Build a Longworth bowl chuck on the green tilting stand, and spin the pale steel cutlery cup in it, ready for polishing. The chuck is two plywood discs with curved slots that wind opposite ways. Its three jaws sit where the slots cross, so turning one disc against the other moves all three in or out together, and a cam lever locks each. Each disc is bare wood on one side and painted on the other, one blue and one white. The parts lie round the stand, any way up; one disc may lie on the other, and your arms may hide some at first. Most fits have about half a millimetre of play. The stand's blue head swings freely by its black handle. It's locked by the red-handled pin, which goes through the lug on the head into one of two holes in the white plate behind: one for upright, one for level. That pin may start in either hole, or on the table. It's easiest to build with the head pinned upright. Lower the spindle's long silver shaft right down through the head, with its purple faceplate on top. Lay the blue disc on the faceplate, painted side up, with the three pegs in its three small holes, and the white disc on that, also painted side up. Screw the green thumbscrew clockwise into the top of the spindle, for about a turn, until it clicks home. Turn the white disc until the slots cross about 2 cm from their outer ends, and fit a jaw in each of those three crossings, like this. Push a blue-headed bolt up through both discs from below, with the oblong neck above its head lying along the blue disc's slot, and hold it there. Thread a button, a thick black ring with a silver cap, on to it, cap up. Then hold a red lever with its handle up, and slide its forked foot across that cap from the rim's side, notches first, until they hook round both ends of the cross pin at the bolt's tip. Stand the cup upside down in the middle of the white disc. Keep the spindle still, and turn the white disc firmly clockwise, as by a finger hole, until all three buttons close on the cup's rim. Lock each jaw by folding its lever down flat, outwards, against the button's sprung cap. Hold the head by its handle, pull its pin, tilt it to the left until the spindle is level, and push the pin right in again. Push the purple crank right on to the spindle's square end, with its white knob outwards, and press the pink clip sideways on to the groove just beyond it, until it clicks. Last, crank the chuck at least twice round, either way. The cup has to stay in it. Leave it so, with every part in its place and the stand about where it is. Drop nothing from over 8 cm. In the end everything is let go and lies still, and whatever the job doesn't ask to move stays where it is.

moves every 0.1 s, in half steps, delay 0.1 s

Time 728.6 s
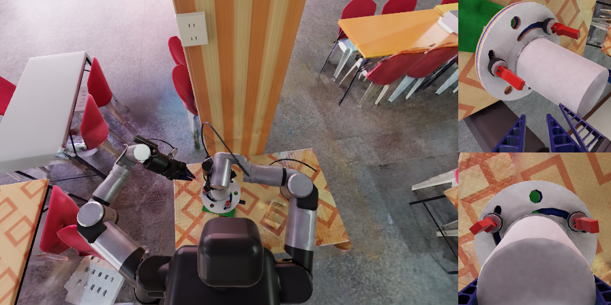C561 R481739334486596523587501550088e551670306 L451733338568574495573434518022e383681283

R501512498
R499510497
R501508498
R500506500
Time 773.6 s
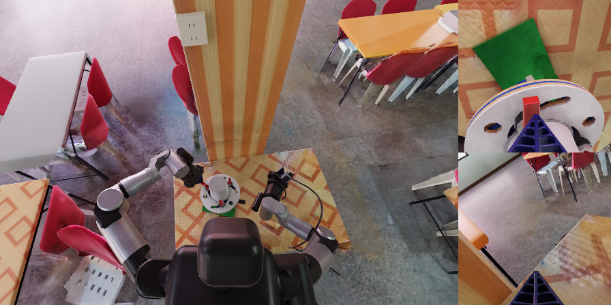C561 R571772370546527584575538446000e586733268 L457762345523597510554479581000e395679293

R497498505483520525500
R491498503483518525500
R480498498482516526500
R472498495482516526500
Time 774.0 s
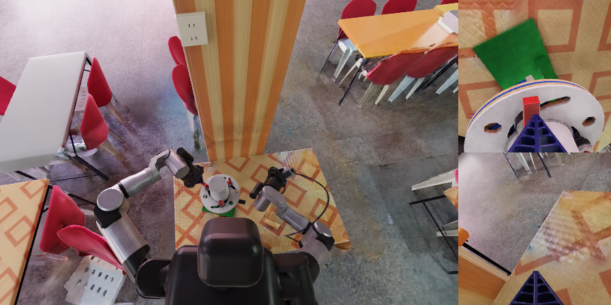C561 R569773369551548572558542431000e581733273 L457762345523597510554479581000e395679293

R480496501490508515500e475506515
R480496501492504512500e479508510
R476502493490508515500
R467498494489508516500
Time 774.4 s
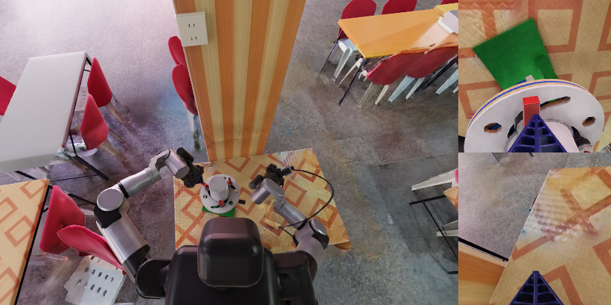C561 R565773368549559564549542424000e577734277 L457762345523597510554479581000e395679293

R476498496491504513500
R478496497493502510500
R473496493490502510500
R467496494491502513500
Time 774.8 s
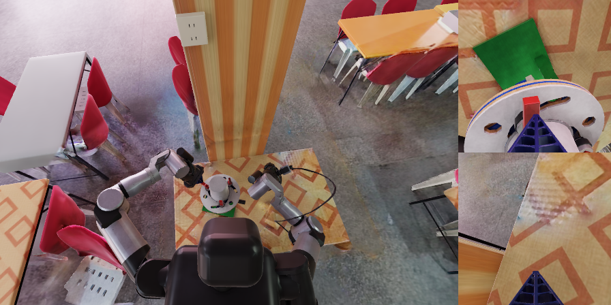C561 R560773367545568558543541419000e573733280 L457762345523597510554479581000e395679293

R470496494491504513500
R473496493490502510500
R473494496493500510500
R472494495493502510500
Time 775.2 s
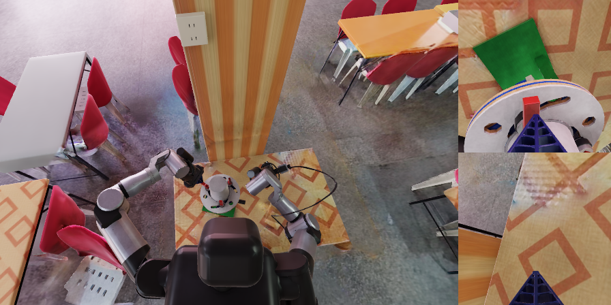C561 R555772366541575553537539416000e570733283 L457762345523597510554479581000e395679293

R469494493493502510500
R467494494492500512500
R469494493492500512500
R473492493493500510500
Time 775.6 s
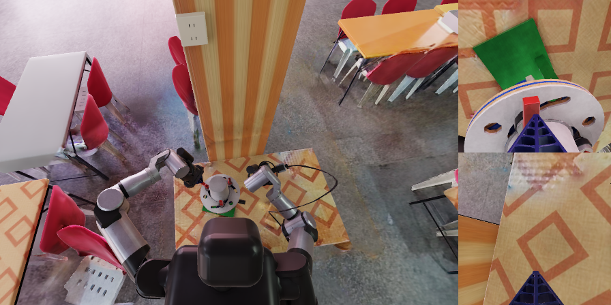C561 R548771364535581547533537413000e567731286 L457762345523597510554479581000e395679293

R473494493493500507500e496484517
R470492494493500507500e499480519
R472490495494500508500
R471492492493500510500
